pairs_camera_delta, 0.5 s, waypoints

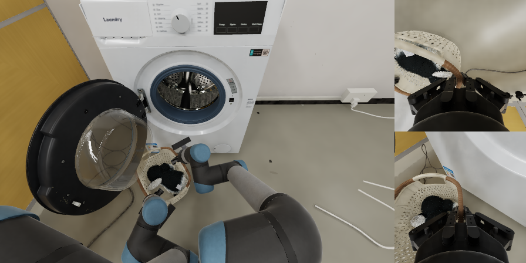R -104 143 915, -42 21 88, 78 -41 47, 14. L -215 318 779, -31 26 92, -61 69 -40, 12. Camera 981, -3 -61 -79

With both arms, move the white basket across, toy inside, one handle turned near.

R: position x=+199 y=+7 z=-14 rotation rx=+0.5 ry=+8.1 rz=+10.4 grip=-14 | L: position x=+152 y=-15 z=+7 rotation rx=+0.1 ry=+8.0 rz=+10.5 grip=-12
